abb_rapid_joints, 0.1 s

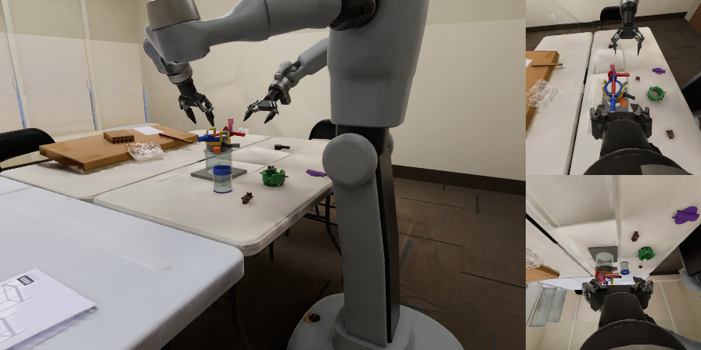R joints 35 30 -103 95 -115 -10 43, 450 -142 187, 8 81 -58, -99 10 0, 100. L joints -2 -40 41 -89 -23 32 69, 504 90 208, 3 -54 -84, -100 3 -5, 77. Camera -246 975 371, 49 -82 -29, -86 -51 0
T_ROB_R: MoveAbsJ [35.2,29.9,-103.5,94.9,-115.3,-10.1,43.4], vmax, fine, tool0;
T_ROB_R: g_MoveTo 99.8;
T_ROB_L: MoveAbsJ [-1.7,-39.5,41.2,-89.3,-23.2,32.0,68.6], vmax, fine, tool0;
T_ROB_L: g_MoveTo 77.0;

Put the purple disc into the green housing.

T_ROB_R: MoveAbsJ [35.7,28.6,-104.1,96.8,-116.5,-9.3,42.2], vmax, fine, tool0;
T_ROB_R: g_MoveTo 100.7;
T_ROB_L: MoveAbsJ [-1.1,-38.6,41.3,-90.5,-24.3,30.9,67.5], vmax, fine, tool0;
T_ROB_L: g_MoveTo 77.5;
